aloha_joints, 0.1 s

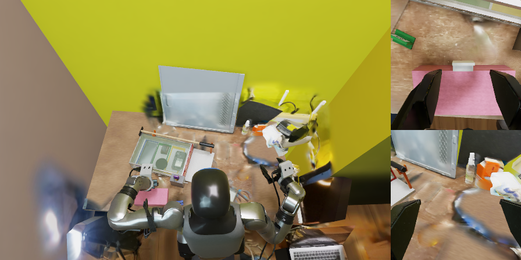R joints 4 -26 -55 -34 25 52 61, 232 -273 191, 88 37 -30, 37 -93 -4, 82. L joints -139 116 -145 -23 -112 51 27, 193 267 83, 28 -2 -96, -6 -100 0, 52. Camera -143 41 1156, 50 1 -87, -3 -100 -2
[-2.418, 2.023, -2.531, -0.401, -1.961, 0.891, 0.463, 0.64, 0.066, -0.456, -0.967, -0.592, 0.430, 0.902, 1.073, 1.00]

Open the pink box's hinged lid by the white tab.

[-2.391, 1.976, -2.600, -0.392, -1.940, 0.793, 0.430, 0.64, 0.066, -0.456, -0.967, -0.592, 0.430, 0.902, 1.073, 1.00]
